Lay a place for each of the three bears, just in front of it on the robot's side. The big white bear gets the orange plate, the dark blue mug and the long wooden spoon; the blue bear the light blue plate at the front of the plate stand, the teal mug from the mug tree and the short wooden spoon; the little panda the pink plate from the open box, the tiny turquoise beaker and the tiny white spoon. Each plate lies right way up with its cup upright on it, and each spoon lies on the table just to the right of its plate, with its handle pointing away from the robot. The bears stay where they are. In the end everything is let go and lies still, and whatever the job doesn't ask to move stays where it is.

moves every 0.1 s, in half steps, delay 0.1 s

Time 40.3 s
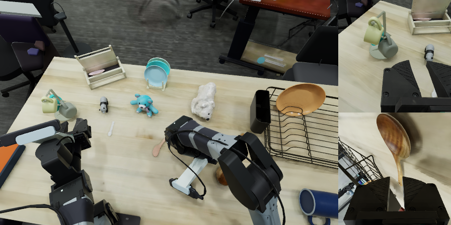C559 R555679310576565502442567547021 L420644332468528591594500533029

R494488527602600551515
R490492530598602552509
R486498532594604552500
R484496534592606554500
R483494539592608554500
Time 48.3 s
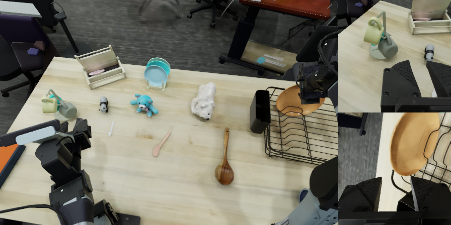C559 R625641364534579552507553415050 L420644332468528591594500533029

R513500522506498497500
R508488517508498497500
R508480515510498497500
R508482513510498497500
R508484513508498497500
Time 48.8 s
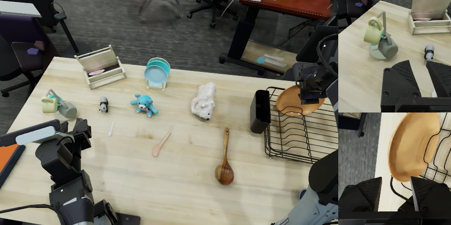C559 R627644366534579551507552415050 L420644332468528591594500533029

R506486511508498497500
R503490508
R501492504
hold
hold
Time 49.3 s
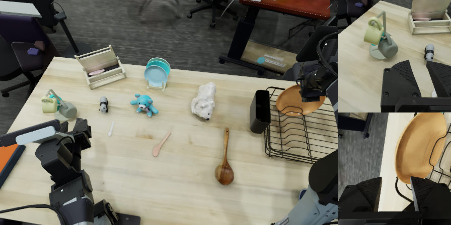C559 R627642368535576554508555417050 L420644332468528591594500533029

R497500496
R497502496
R499502496
R499502496
R499502494
R499500496
R499496496
R500492498
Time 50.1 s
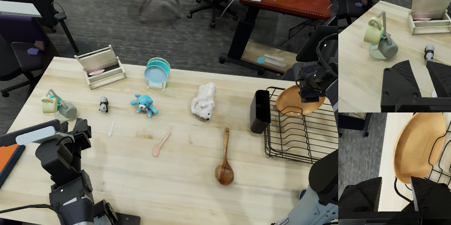C559 R627643368535577554508554417050 L420644332468528591594500533029

R500492498
R510498511504498499500
R519504524508494497500
R526518531508494497500
R527536535504496497500
R519554534
R513574535492498503500
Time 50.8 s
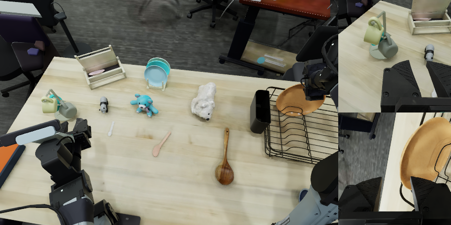C559 R631641370536573558510559420050 L420644332468528591594500533029

R508570527492498503500
R505554520492500503500
R506530515498500502491
R506520515498500500491
R506520513498500500482
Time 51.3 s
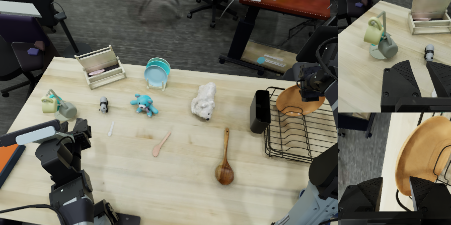C559 R632647372534575557510557418044 L420644332468528591594500533029

R504522514498500500482
R504522512498500500482
R501516508498500500483
R501506506500500500485
R501496504502500500489
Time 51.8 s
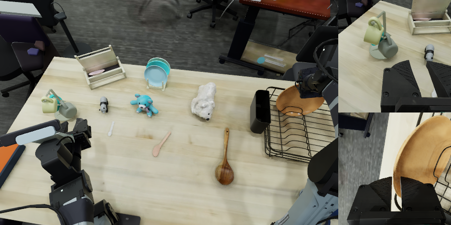C559 R632651374534576556510556418010 L420644332468528591594500533029

R500496500500500500494
hold
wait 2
R500492500
R500486500
R500486500
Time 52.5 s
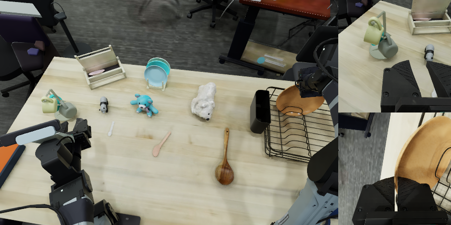C559 R633650374534576556510556418004 L420644332468528591594500533029

R500490498
R499496496
R499502496
R499502496
R499502496
R499502496
R501502496
R501502496
R499502496
R499502496
R499502496
R501502496
R499478496504500499497
R497452496508500499497
R497428494514500498497
R497404494518500498497
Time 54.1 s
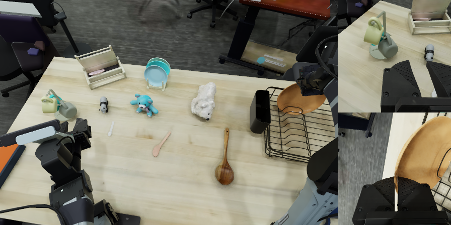C559 R633648375534575556510557418004 L420644332468528591594500533029

R498384486518500496497
R497366478517500494497
R489352459508492481497
R482352442496486470497
R449392418469466446497
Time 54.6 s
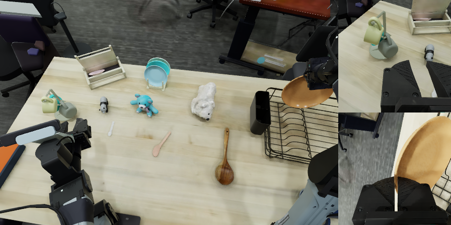C559 R632635373535572559513559420004 L420644332468528591594500533029

R420430412450446426497
R391474406435430420497
R384500402427422421497
R400510402429422423497
R410508401435420422497
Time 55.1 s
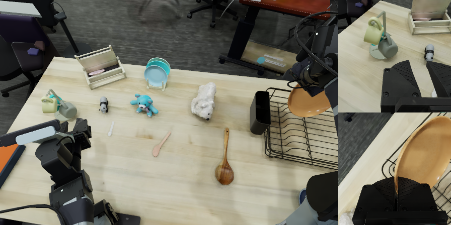C559 R612627357543575550559518422004 L420644332468528591594500533029

R407504405443418421497
R404498412447414422497
R397498423455412421497
R396502431461410422497
R390512434470410423497
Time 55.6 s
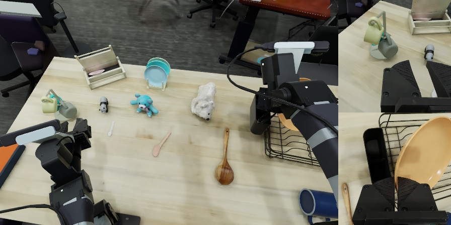C559 R588633339548574547588462472004 L420644332468528591594500533029

R383512441478408426497
R378514444489408429497
R374516446495410434497
R371524442501410443497
R369530443501412449497
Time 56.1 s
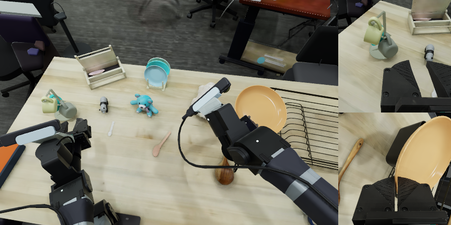C559 R559642323540565564560428536004 L420644332468528591594500533029

R370548435499410460497
R370562431494408469497
R386586428477412481497
R392604430462414491497
R425606455454436506497
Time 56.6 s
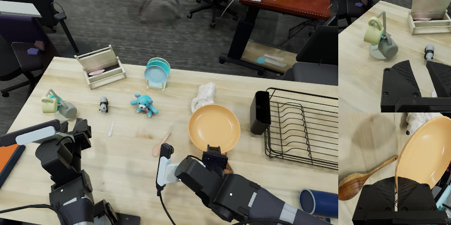C559 R534657307513567573508426566004 L420644332468528591594500533029

R454604474451456515497
R483588492467478512497
R498576500483492506497
R494550497492494503497
R488524500499496504497
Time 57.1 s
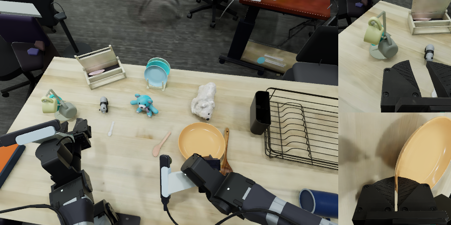C559 R532675303502582557496443582004 L420644332468528591594500533029

R482506504501496508497
R484502504503496508497
R488504502501496508497
R490506499501496506497
R492506499
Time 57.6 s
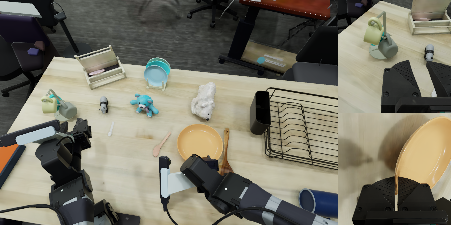C559 R531676303500582557495443582004 L420644332468528591594500533029

R496502499
hold
hold
hold
hold
